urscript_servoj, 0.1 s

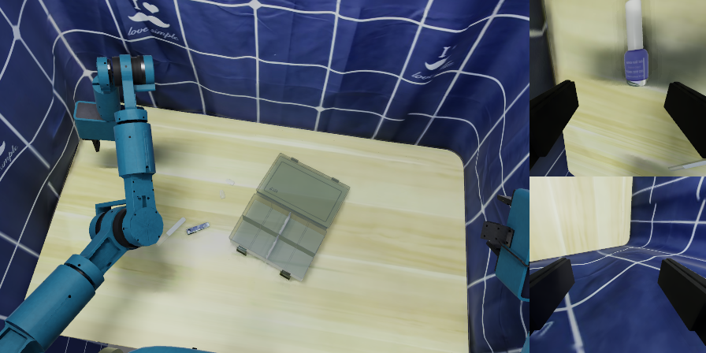R joints 79 108 64 116 -126 -38 35, 377 -395 362, 56 0 -83, 83 -1 56, 72. L joints 21 109 53 54 -123 110 11, 540 392 80, -6 19 -98, 16 -97 -20, 72. Camera 70 -46 1138, 39 6 -92, 15 -99 0
servoj([1.3798, 1.8770, 1.1253, 2.0300, -2.1973, -0.6662, 0.6189]) # right
rq_move(0) # right
servoj([0.3657, 1.9036, 0.9268, 0.9360, -2.1507, 1.9213, 0.1943]) # left
rq_move(0) # left

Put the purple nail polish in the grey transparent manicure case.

servoj([0.3437, 1.9145, 0.9082, 0.8893, -2.1152, 1.9030, 0.0946]) # left
